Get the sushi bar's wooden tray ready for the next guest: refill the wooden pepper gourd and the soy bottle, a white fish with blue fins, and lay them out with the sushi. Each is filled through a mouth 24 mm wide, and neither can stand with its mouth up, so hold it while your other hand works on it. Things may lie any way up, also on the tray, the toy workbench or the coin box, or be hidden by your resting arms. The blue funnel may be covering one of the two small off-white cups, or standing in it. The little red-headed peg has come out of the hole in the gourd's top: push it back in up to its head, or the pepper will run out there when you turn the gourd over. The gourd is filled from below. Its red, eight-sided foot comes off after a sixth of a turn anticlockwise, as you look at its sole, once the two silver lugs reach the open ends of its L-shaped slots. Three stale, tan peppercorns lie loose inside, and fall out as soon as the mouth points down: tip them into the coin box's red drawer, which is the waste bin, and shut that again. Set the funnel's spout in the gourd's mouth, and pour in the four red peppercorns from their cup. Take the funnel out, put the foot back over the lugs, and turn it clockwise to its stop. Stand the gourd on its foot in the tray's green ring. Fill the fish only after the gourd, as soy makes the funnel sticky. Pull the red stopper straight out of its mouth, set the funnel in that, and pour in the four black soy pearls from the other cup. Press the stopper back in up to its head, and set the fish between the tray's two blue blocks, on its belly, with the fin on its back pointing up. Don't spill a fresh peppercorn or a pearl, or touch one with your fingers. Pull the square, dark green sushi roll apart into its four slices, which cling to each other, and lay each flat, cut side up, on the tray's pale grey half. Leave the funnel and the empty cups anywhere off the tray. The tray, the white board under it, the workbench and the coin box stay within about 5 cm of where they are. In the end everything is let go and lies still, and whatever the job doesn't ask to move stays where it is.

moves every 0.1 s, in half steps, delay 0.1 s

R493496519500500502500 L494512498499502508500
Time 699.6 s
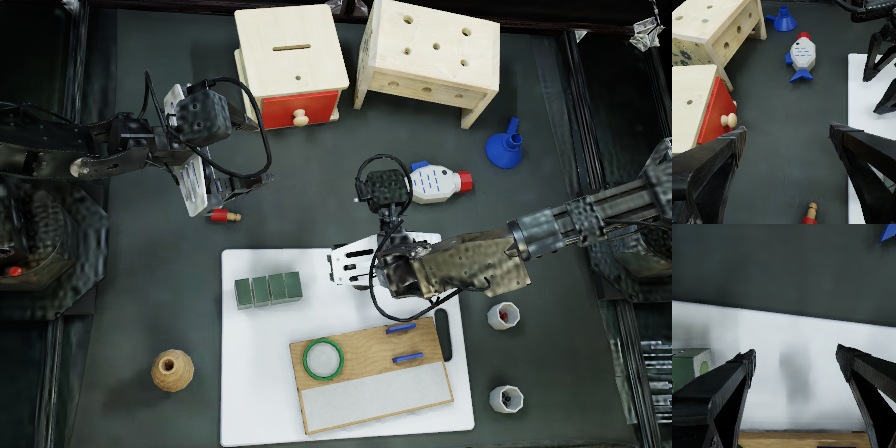C569 R542704306483590540597510520063 L507677330586547521523501403062

R483492539500502506500 L486524495499504516500
R475488564501502508484 L483532493500506522482
R470482580503502510484 L479536490500508526482
R470480578501502510491 L481530491500508524490
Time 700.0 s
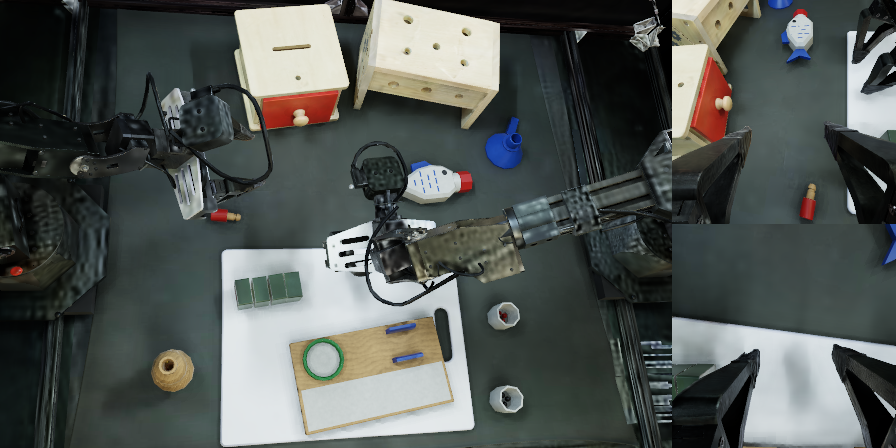C569 R540705312481590540597511520052 L504683328581556518520502402050

R468476576501502512500 L483530491500508526500
R464470576503502514500 L485528491500508526500
R464468574503502516500 L486524493500508526500
R460466575503502516500 L486524493500510524500
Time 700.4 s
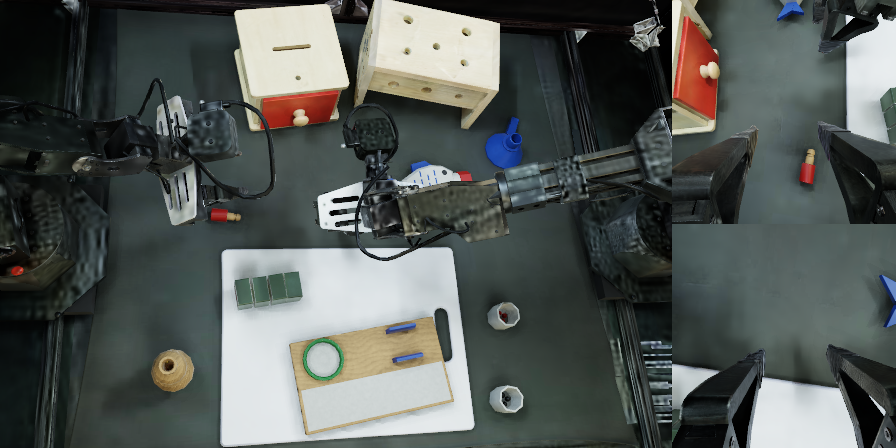C569 R536704326478588542597514520048 L498690327571569514516504401045

R458462577505500516500 L487524491498510524500
R460462575505500516500 L488522493496508524500
R460466575505500516500 L488522493496508524500
R458468577507500517500 L488522493496510526500
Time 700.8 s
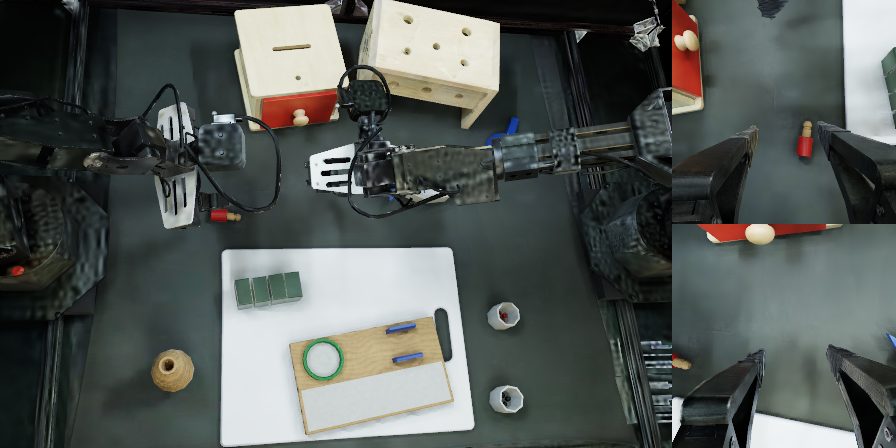C569 R531701338473586544596520520048 L494696325559581509510504401045

R462472573507500515500 L490518495496510524500
R472478550505500510500 L496506496497506514500
R475480542503500510500 L494512496495506516500
R475480538503498510500 L494516496494508520500
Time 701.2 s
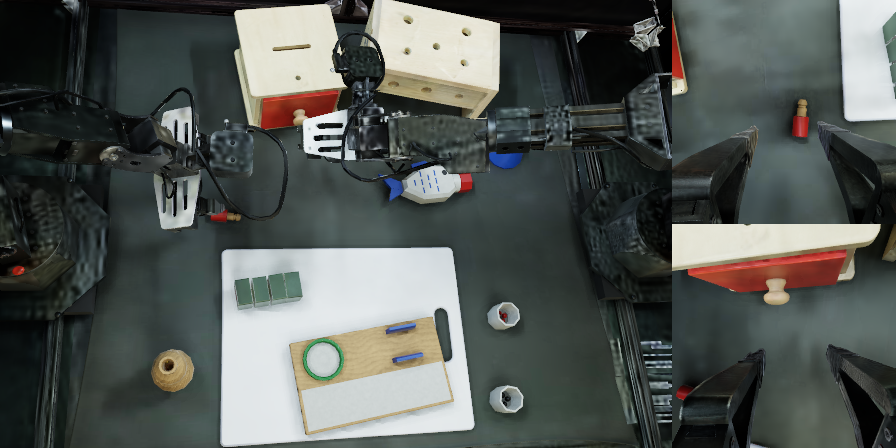C569 R527699349468583546595525520048 L490701324547588504505502400045

R475480534503498508500 L492518495494508522500
R482484527504500506500 L494514494494508520500
R487484513502500506500 L494510494495508518500
R488486505 L494510496495506518500
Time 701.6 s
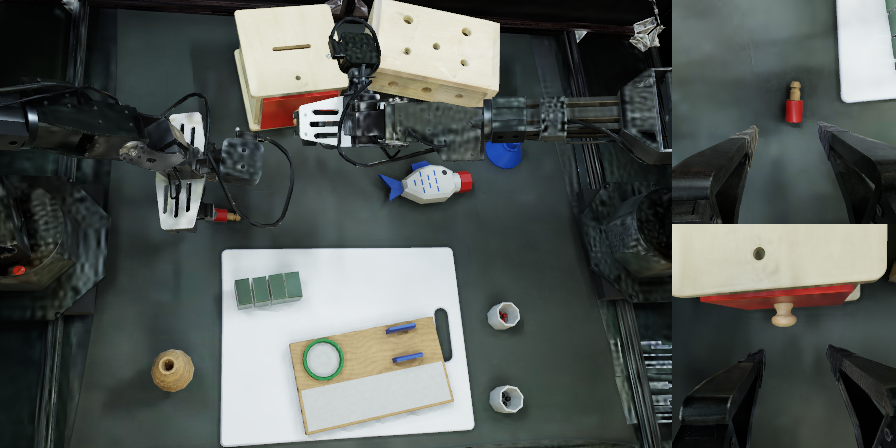C569 R525698353467582547594526521048 L487705322534594499501498400045

R490486503 L498506498497506514500
R490486505 L500504498497504510500
R492488505 L500504498497506510500
R492486505 L500504498495506512500
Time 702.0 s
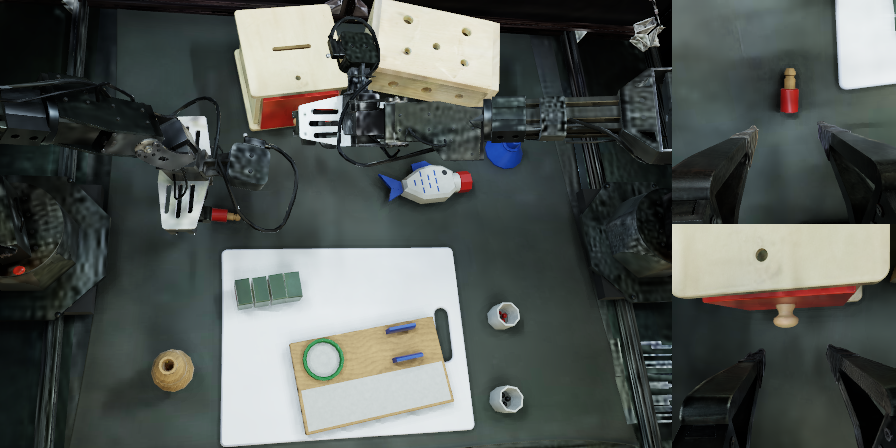C569 R524698354466581547594527521048 L485707322525597495499495400045

R496490504 L500504496495506510500
R498494502
R498492502 L504496498
R498496500 L506494500
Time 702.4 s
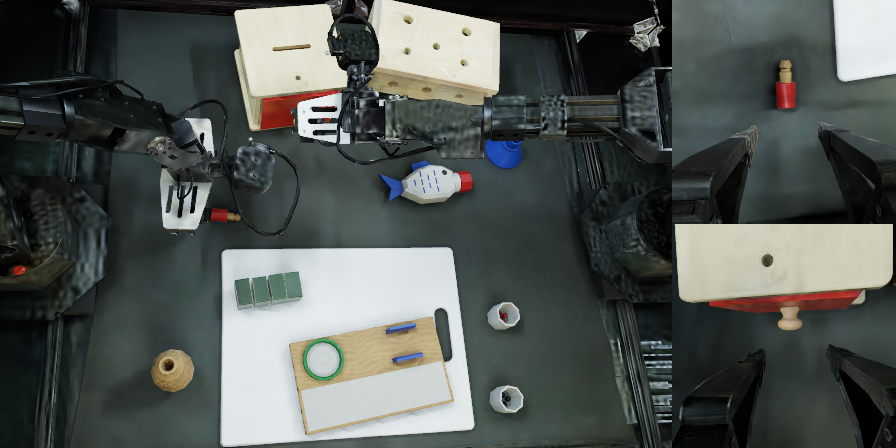C569 R524697354465581547594528521048 L483709321519598493497493400045

L506492500
L508492501
L508492501
L506494500
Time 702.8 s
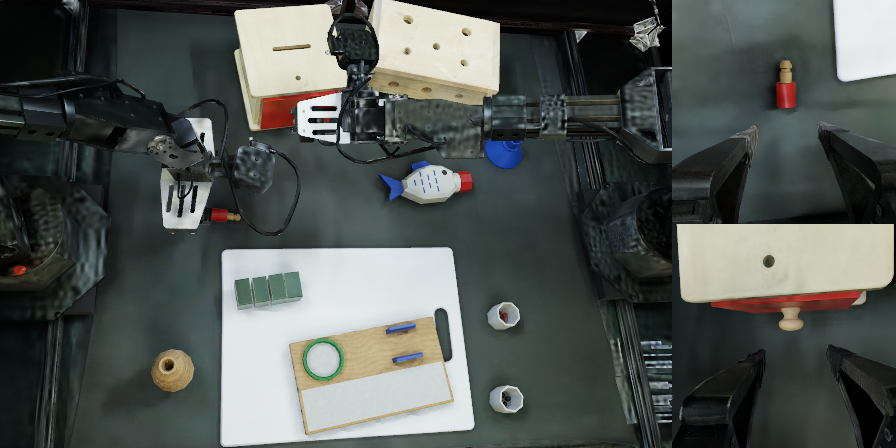C569 R524697354465581547593528522048 L483709321519598492497493400045

L504494500
hold
hold
L510522497502502502500
L518548495504504504500
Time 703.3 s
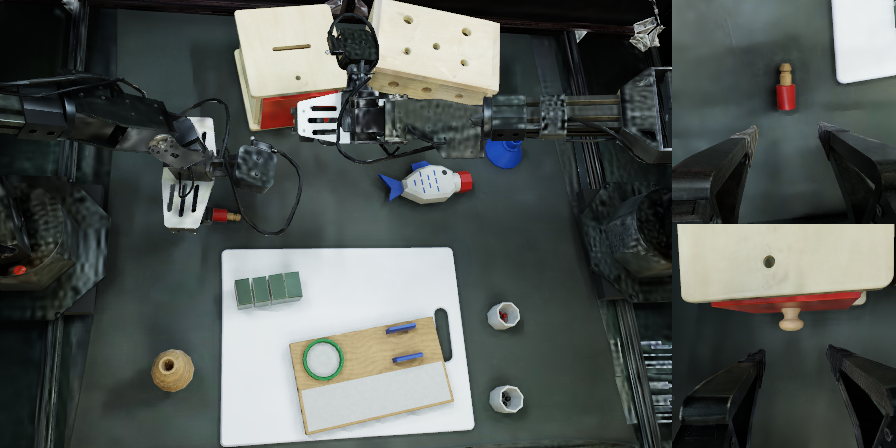C569 R524697354465581547593528522048 L484708321519598492496493400045

L521556494
L512552495
L504540496
L500534494
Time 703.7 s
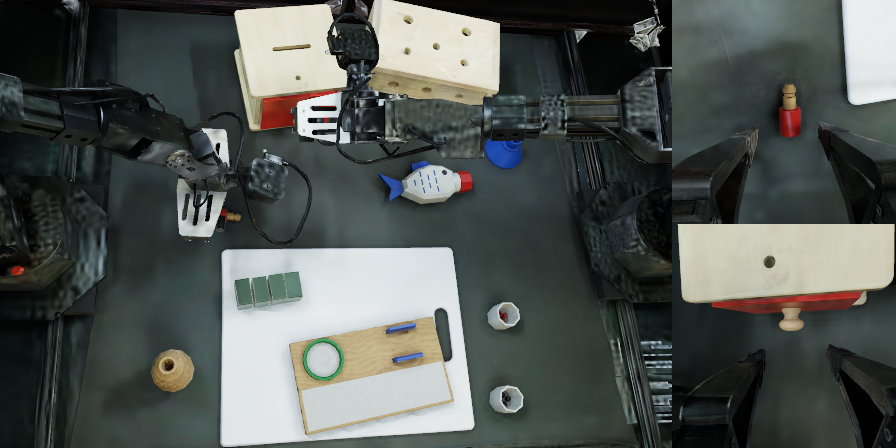C569 R524697354465581547593528522048 L488716322519598494495495400045

L493524491
L492516493
L490512493
L488510493
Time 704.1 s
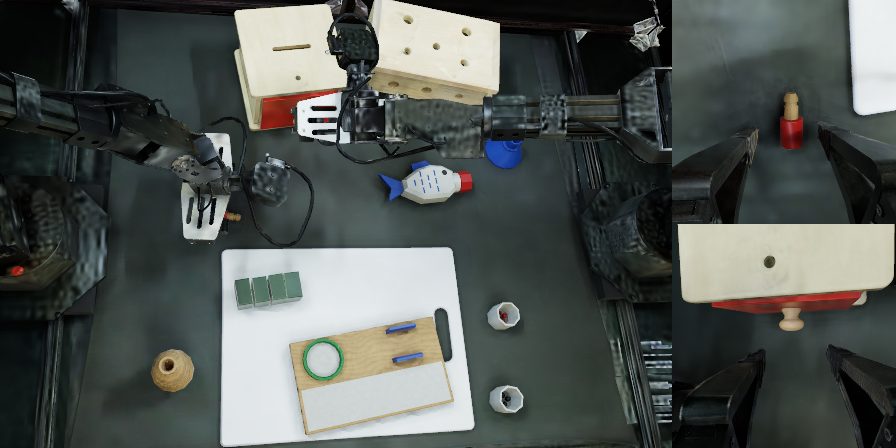C569 R524697354465581547593528522048 L489718322519598494495495400045

L488510493
L490508493
L492506493498500504464
L494504496500500502464
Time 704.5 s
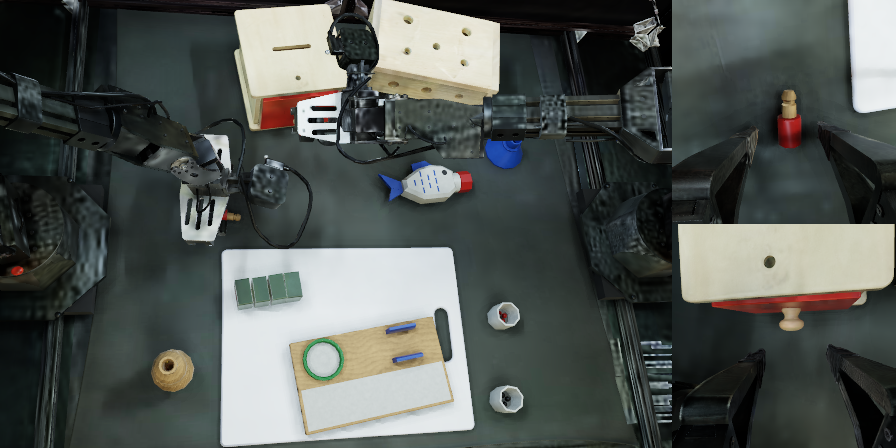C569 R524697354465581547593528522048 L488719321518598494495494400038

L496502498500500502478
L498500500500500500492
L498502500500498500492
L498500500500498500492
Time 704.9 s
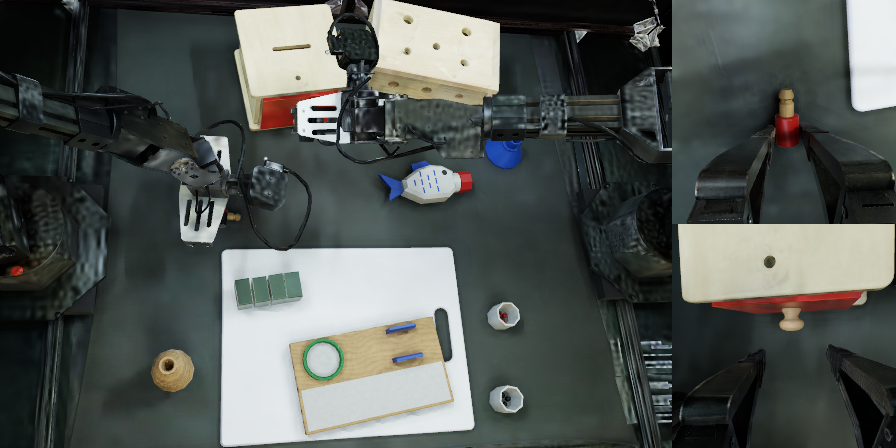C569 R524697354465581547593528522048 L488719321518598494495494400017

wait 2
R491520513
R482540529500500502500
R479552533
R486560529
R489550517 L500470500
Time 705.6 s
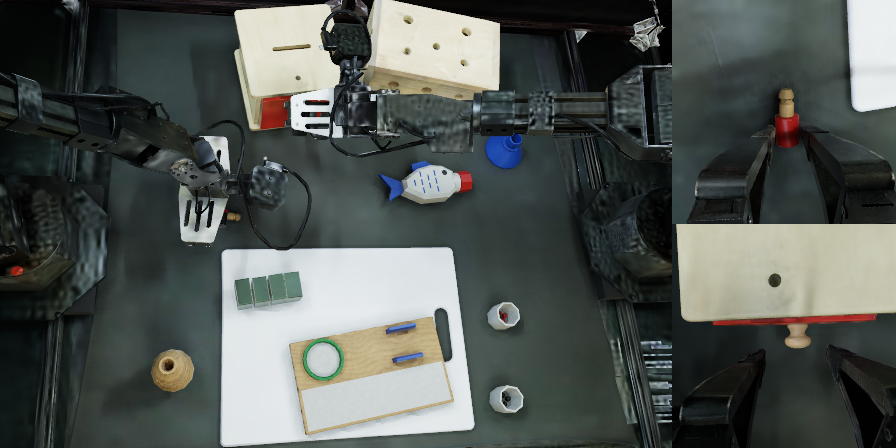C569 R521700358463580547593531521048 L488719321518598494495494400017

R489544509 L500440500
R496532506 L504446500
R500524504 L513448489
R502518502 L514446473503500492490
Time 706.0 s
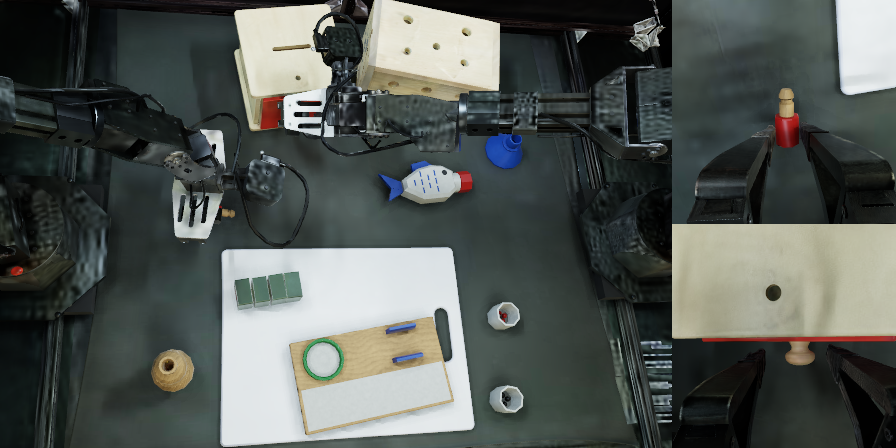C569 R519704360463580547593531522048 L486713320515599493496494400017

R502518500 L519434459503500490490
R502520500 L522430450503498490490
R502520500 L522430448505498492490
R502514500 L530434444504498494490
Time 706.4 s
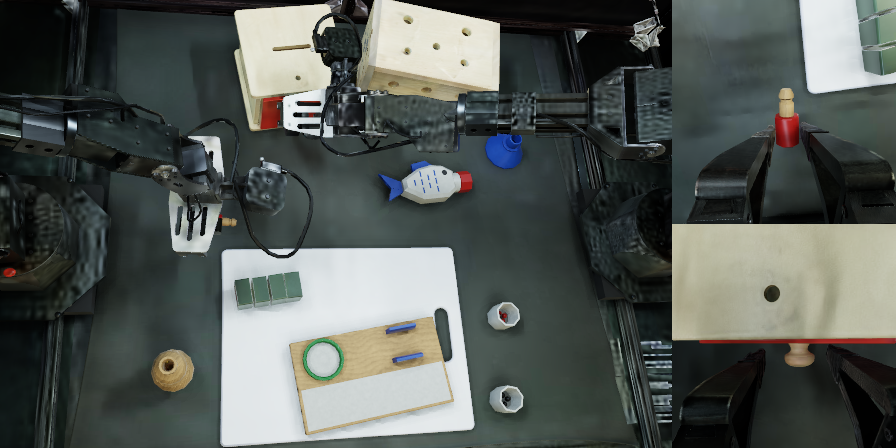C569 R519705360463580547593530521048 L487704312518598495499495400017

R500506500 L539440441504498496490
R502504500 L543442439
R500502500500500500465 L553454440504494498490
R500500498500500500465 L561464440504490500490
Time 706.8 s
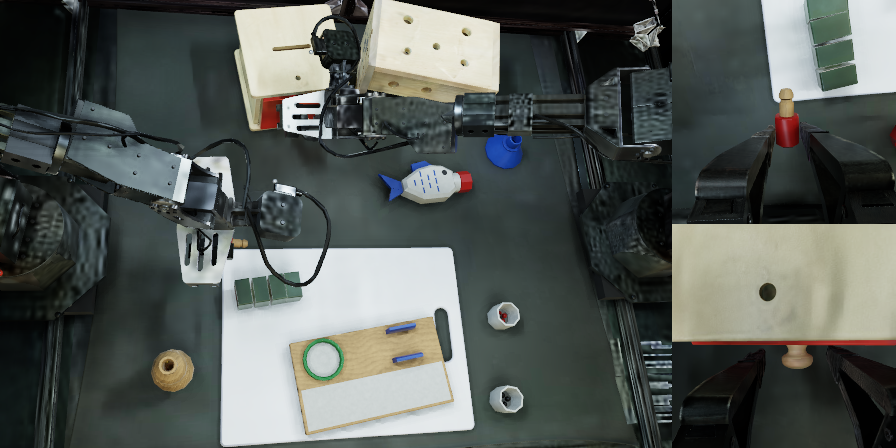C569 R519706360463580547593530522041 L492696302519598498502497400017

R500502500500500500478 L565468441504488500490
R500500500500500500490 L574478447504482498490
R500502500500500500490 L580488454504478498490
R500502500500500500490 L583492458504478498490
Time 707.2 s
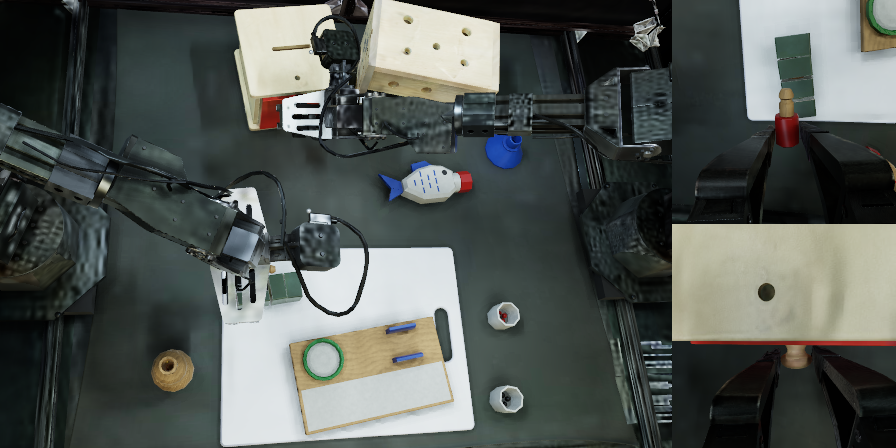C569 R519706360463580547593530522024 L502693292517599502513500401017

L588502473504476496490
L590508483502476494490
L591512493500474494490
L590516507498476494490
